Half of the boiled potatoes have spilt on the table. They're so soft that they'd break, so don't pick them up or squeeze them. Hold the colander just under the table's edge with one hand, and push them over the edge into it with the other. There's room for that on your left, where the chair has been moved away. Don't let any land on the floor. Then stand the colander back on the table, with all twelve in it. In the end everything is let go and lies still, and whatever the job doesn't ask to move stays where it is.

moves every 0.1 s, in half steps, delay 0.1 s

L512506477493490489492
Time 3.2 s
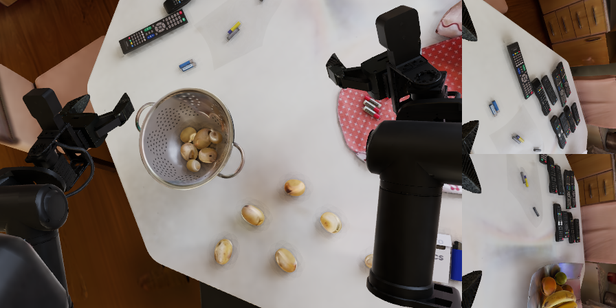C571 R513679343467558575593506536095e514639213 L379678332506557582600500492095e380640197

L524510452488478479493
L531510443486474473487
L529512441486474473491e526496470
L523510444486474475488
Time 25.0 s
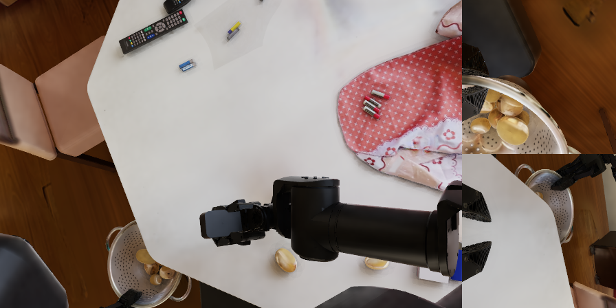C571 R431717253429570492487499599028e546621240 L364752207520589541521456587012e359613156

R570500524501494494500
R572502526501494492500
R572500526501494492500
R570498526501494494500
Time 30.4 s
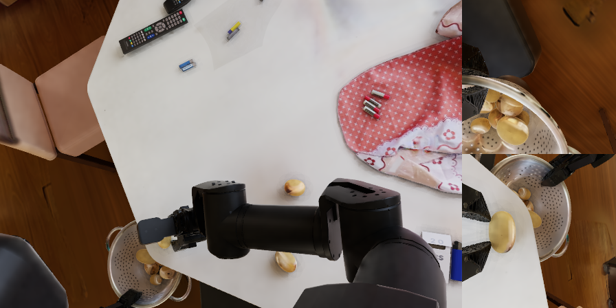C571 R394727246437576484477501597028e508635244 L364752206520589541521456587012e359613156

R436502477498500504500
R442496477499500506500
R446498476501504512500
R434498475504506520500
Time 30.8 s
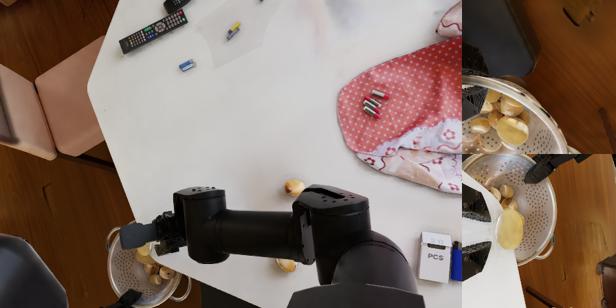C571 R381727244432572487479497598028e500636241 L364752206520589541521456587012e359613156

R444500473506510526500
R458500477508514529500
R517482485503510516510
R562454495498504502510
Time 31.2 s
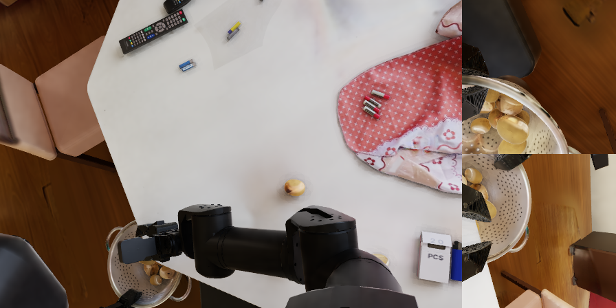C571 R376725241421561495486490599030e501637236 L364752206520589540521456587012e359613156

R573450506498502500508
R573466504
R562478501500502498500
R564490497500504496490
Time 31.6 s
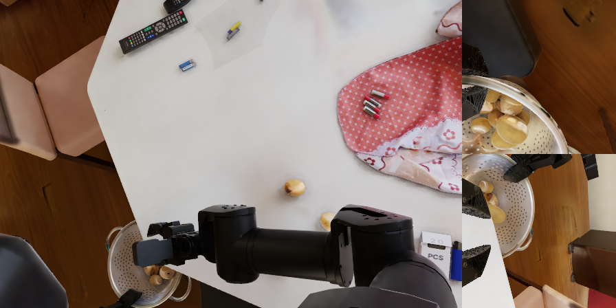C571 R390717243421562496488491599037e517636236 L364752206520589540521456587012e359613156

R569496490498504496490
R569502486496504494492
R569502488496506494500
R569500486498506496500
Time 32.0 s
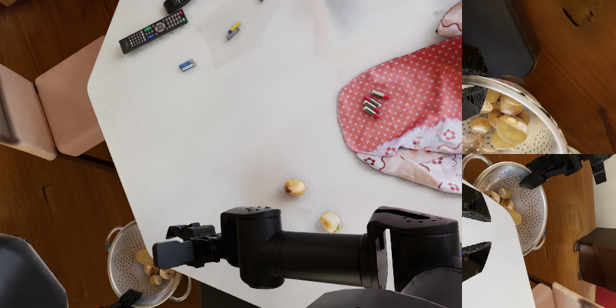C571 R403716242423564497490492599028e528633235 L364752206520589540521456587012e359613156

R569504486498504494500
R569502486496504494500
R571500488496506496500
R567502488498504496500
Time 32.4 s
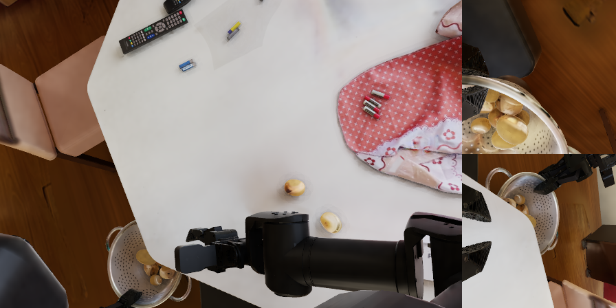C571 R417716240425566499494494600028e539628233 L364752206520589540521456587012e359613156

R567502486498504496500
R569500486498506496500
R569502484496504494500
R567500484496504494500
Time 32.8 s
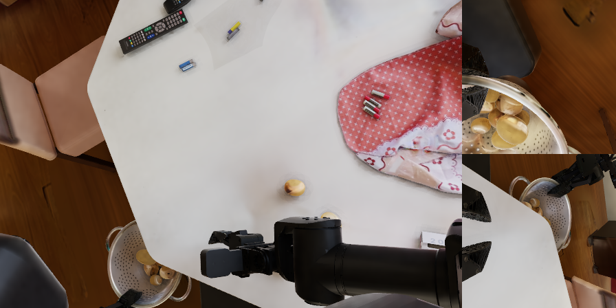C571 R431717238427569500496496600028e548622230 L364752206520589540521456587012e359613156

R569498488498506496500
R567502486498504496500
R569502486498504494500
R569500486498506496500
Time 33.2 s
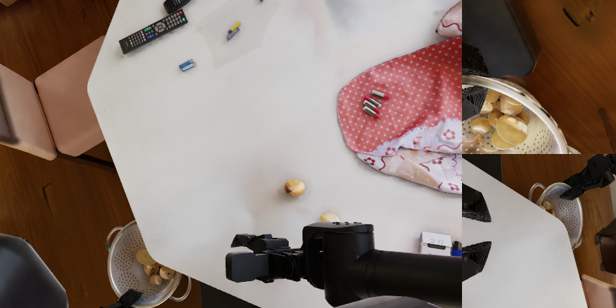C571 R444717237430571502499497600028e556615228 L364752206520589540521456587012e359613156

R565500485496504496500
R569502486496504494500
R571500488498506494500
R569502486498506494500
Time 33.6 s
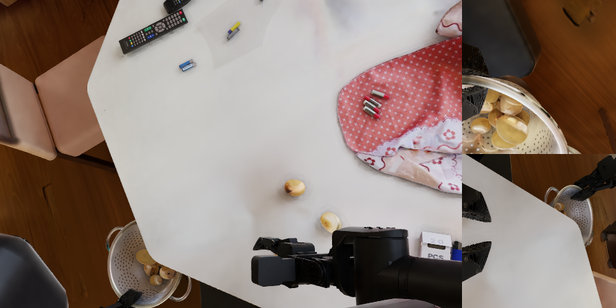C571 R458717236432573504503498600028e562607227 L364752206520589540521456587012e359613156

R567500484496504496500
R567500484496504496500
R567504486498504494500
R541504489
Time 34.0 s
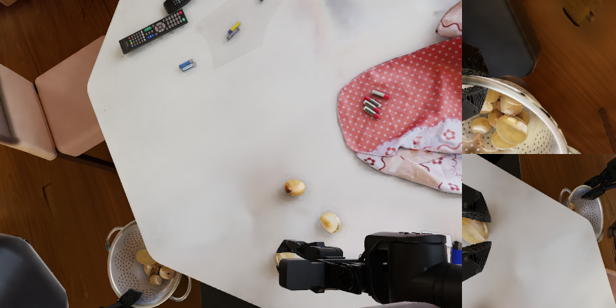C571 R470716234434575505506499600028e567600226 L364752206520589541521456587012e359613156

R533502487498502498500
R531500487498502498500
R535504487496502496500
R527502490
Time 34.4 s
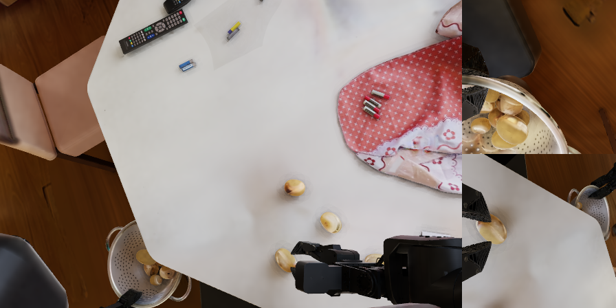C571 R477717233435576505507500600028e569597225 L364752206520589541521456587012e359613156

R523502490498502498500
R519502490
R515500489
R515500491
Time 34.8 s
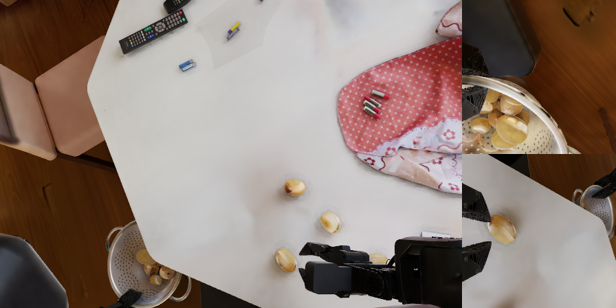C571 R480717233436576505508500600028e570595225 L364752207520589541521456587012e359613156

R517502491498502498500
R513502491
R507500489
R503500492
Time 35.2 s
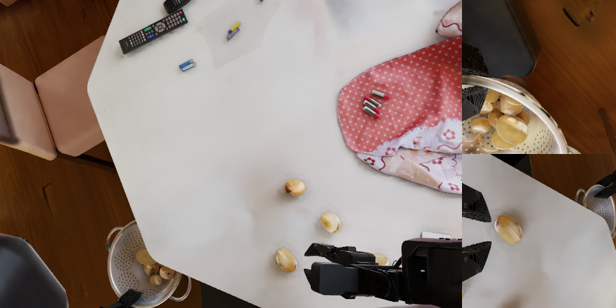C571 R483717233436577505508500600028e570593225 L364752207520589541521456587012e359613156

R501500492
R499500492
R499500492
R499500492
R500500496
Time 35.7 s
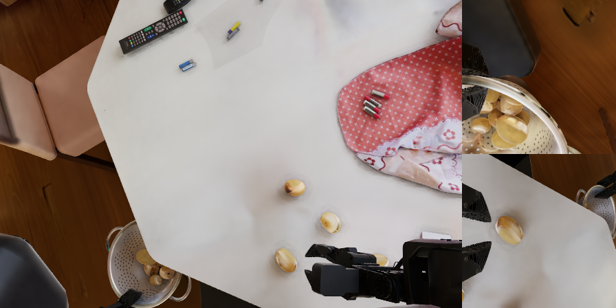C571 R483717232436577505508501600028e570594225 L364752207520589541521456587012e359613156

hold
hold
R492522499
R482542499
R474552500
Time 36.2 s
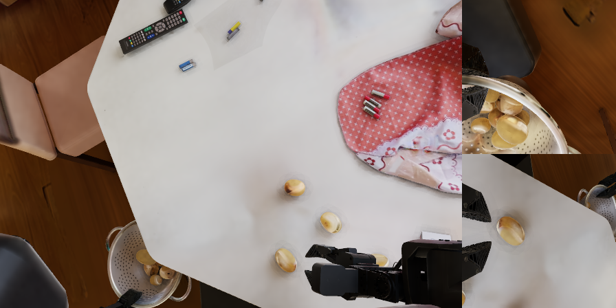C571 R481722232437577505509501600028e568598225 L364752207520589541521456587012e359613156

R474552502
R454530506
R432508508
R433496510
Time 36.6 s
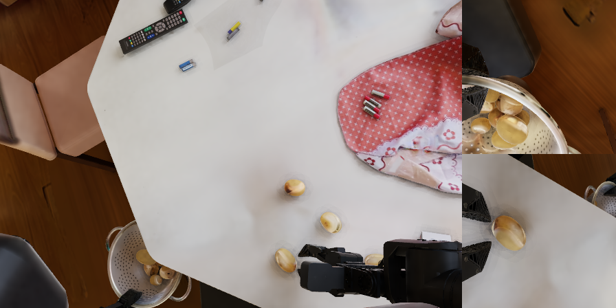C571 R474728231437578504509502600028e564606225 L364752207520589541521456587012e359613156

R433496514
R429498516502500504500
R433494516
R435496515
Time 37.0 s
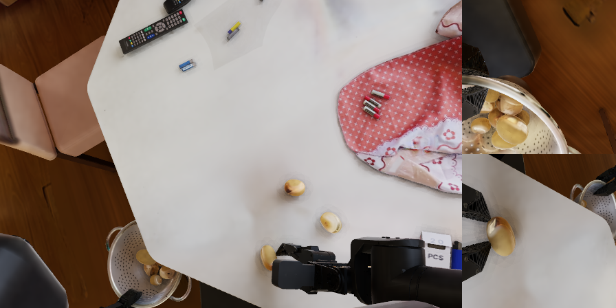C571 R462728232436576504508502600028e559612225 L364752207520589541521456587012e359613156

R429498516
R433492516
R433494516
R429498516
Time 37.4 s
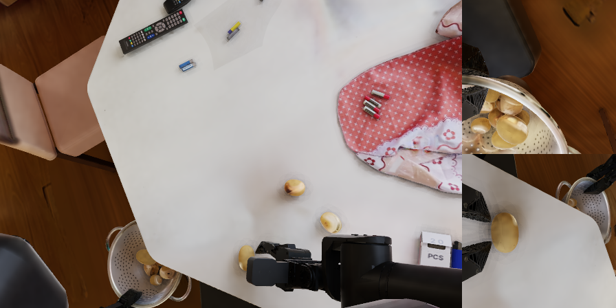C571 R451728233436577504508501600028e554618226 L364752207520589541521456587012e359613156

R433492516
R433494516
R429498516
R435494515
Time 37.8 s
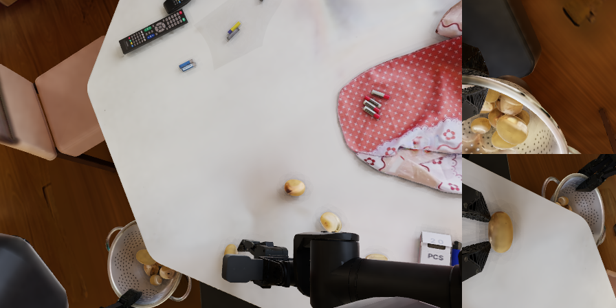C571 R437728234436577504508501600028e547624227 L364752207520589541521456587012e359613156

R437496515
R431500516
R435496515
R435494515
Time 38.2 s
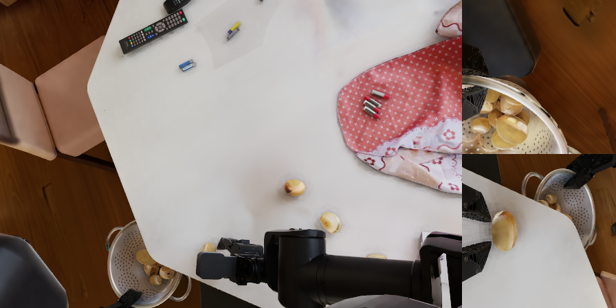C571 R425728236435576504508501600028e538630228 L364752207520589541521456587012e359613156

R433500516
R437496515
R437496515
R431498516
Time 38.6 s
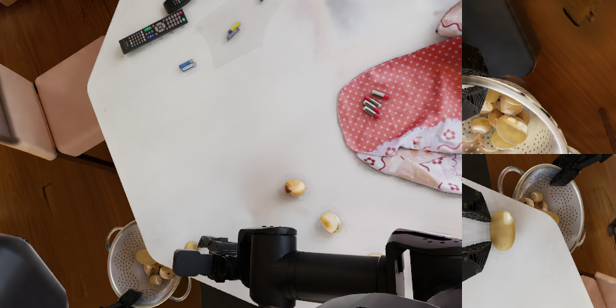C571 R414728237436577504508501600028e528634229 L364752207520589541521456587012e359613156

R435494515
R435494515
R433500516
R437494513
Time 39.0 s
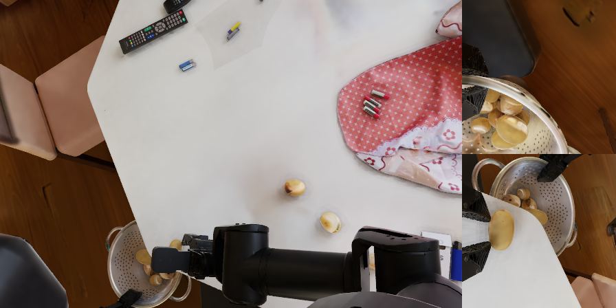C571 R401728238436576504508501600028e517637230 L364752207520589541521456587012e359613156

R437494513
R431498516
R437496513
R437494513500500506500
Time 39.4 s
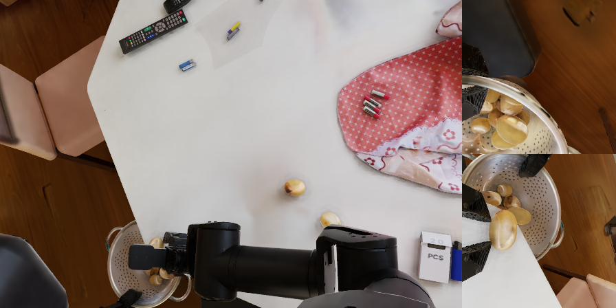C571 R389728239435576505508501600028e506639230 L364752207520589541521456587012e359613156

R431498514501500510500
R441496515501502508500
R453496512502500520500
R455496512503500534500
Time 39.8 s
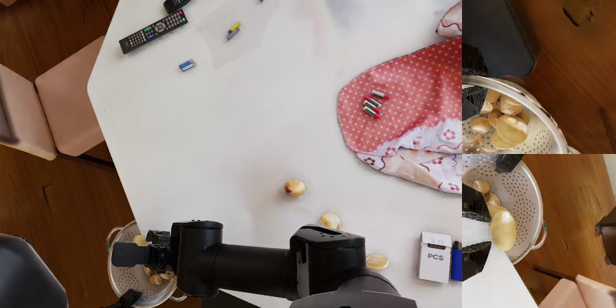C571 R376726241427568505508502600028e500639230 L364752207520589541521456587012e359613156

R518486504501500516510
R564458497500500500510
R571450508500498500508
R574466516500496500500
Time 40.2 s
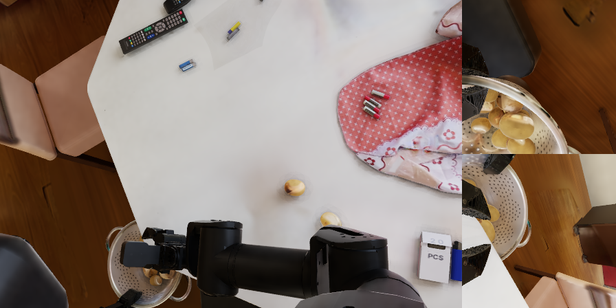C571 R383719241422563504507502600037e509638231 L364752207520589541521456587012e359613156

R566478521
R565488529504496496487
R567498531501492494487e553478534
R565500537502492496490
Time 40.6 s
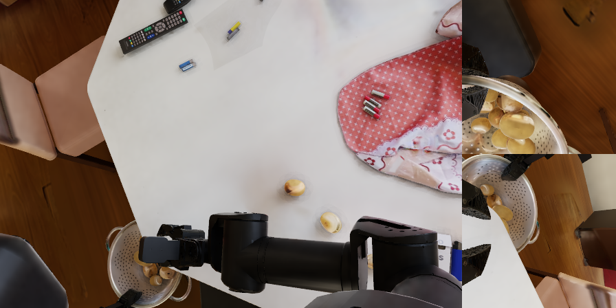C571 R396716244423564501503502600028e522635234 L364752207520589541521456587012e359613156

R565500537504492496500
R569500532504492496500
R565500531504494496500
R565502533502494496500
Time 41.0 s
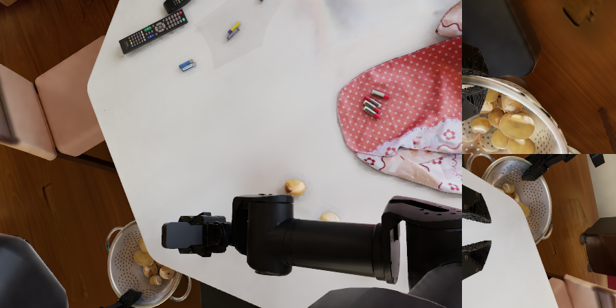C571 R410717249425566498498501600025e532630239 L364752207520589541521456587012e359613156

R565498533502492496500
R565500537504492496500
R565498537504492496500
R569500534504492496500
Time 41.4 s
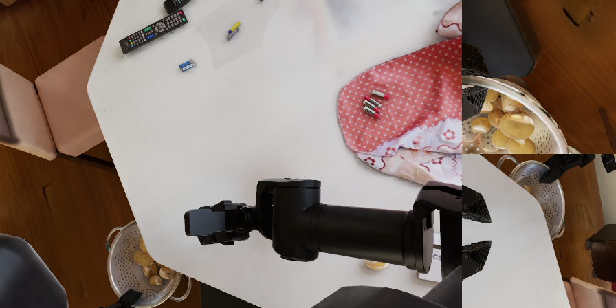C571 R422717254427568493491501600025e540624241 L364752207520589541521456587012e359613156

R565500535504494496500
R567502533502494496500
R567500535502492496500
R567504537503492494500
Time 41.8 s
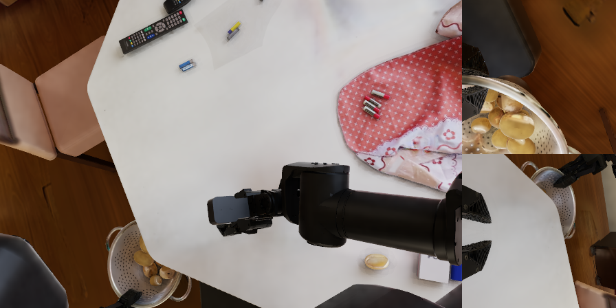C571 R437717259429570488485501599025e548618243 L364752207520589541521456587012e359613156

R567500539504494496500
R569500536502494496500
R569504536503494494500
R565500539504492496500
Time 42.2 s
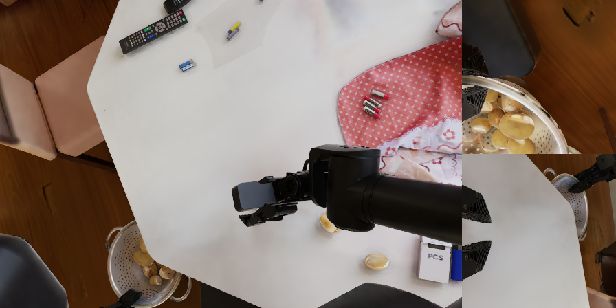C571 R448717263432572486480501598025e552613244 L364752207520589541521456587012e359613156

R569498538504492496500
R568502541503494494500
R567500537503494494500
R567500539504494496500
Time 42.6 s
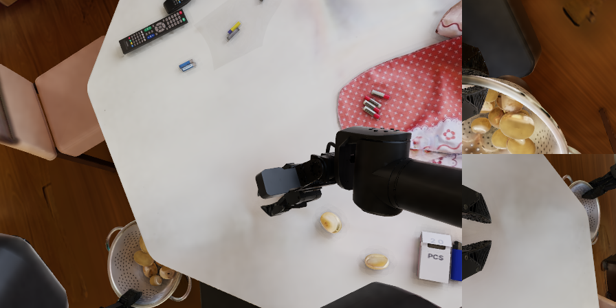C571 R461717268435574482474501597025e556609245 L364752207520589541521456587012e359613156

R567500537502494496500
R567500537503494494500
R567500537504492496500
R561500535502494496500
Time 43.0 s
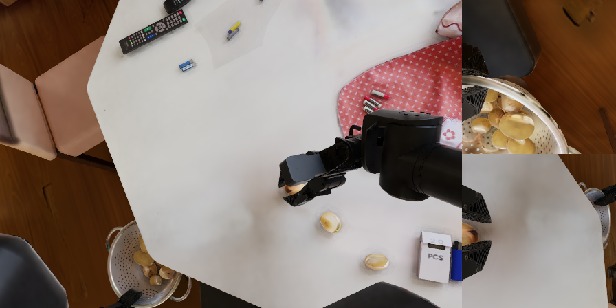C571 R474717273438575478468501595025e558606246 L364752207520589541521456587012e359613156

R541500529
R530498524504498498500
R530498520502496498500
R532500521502496498500
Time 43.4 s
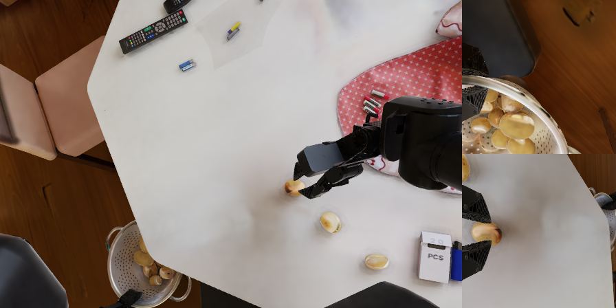C571 R483717276440577477466502594025e558604247 L364752207520589541521456587012e359613156

R526498522
R522498518502498498500
R515498515
R513496515
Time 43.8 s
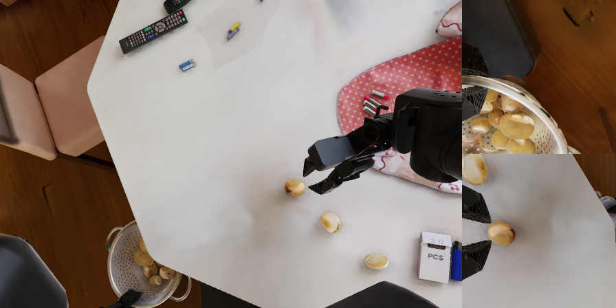C571 R486717278441577476464502593025e558604247 L364752207520589541521456587012e359613156

R515498515502498498500
R515498515
R511498513
R507498509
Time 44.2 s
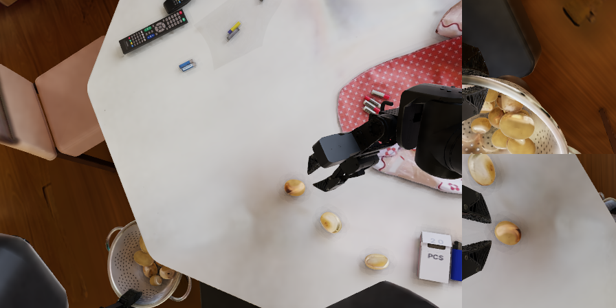C571 R489717279442578476464502593025e558603247 L364752207520589541521456587012e359613156

R503498510
R503496508
R501496508
R499496508
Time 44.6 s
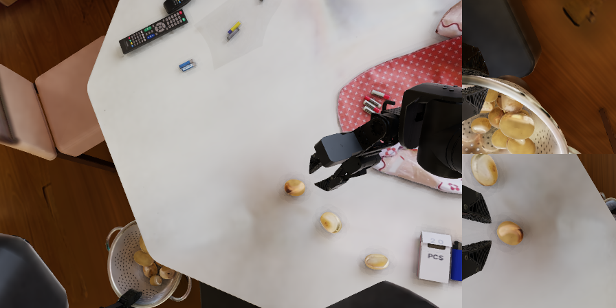C571 R489717279442578476464502593025e558603247 L364752207520589541521456587012e359613156

R499496508
R499498506
hold
hold
